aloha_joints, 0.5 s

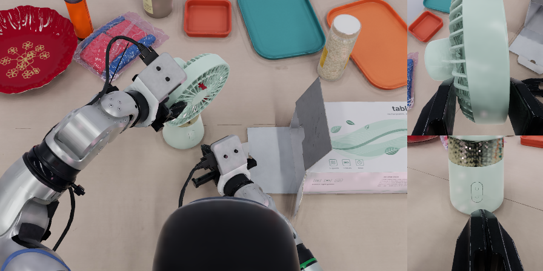R joints -32 -8 26 11 18 20 0, 383 26 47, 80 53 -26, 55 -83 -1, 0. L joints -71 55 -34 -4 -55 62 -11, 399 79 193, 67 -46 -58, -69 -68 -26, 41. Camera -60 14 815, 52 2 -85, 5 -100 1
[-1.247, 0.951, -0.594, -0.068, -0.956, 1.076, -0.189, 0.51, -0.565, -0.140, 0.449, 0.200, 0.310, 0.342, 0.002, 0.00]

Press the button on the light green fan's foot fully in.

[-1.235, 0.949, -0.596, -0.069, -0.956, 1.073, -0.188, 0.00, -0.647, -0.089, 0.447, 0.356, 0.299, 0.281, 0.015, 0.00]
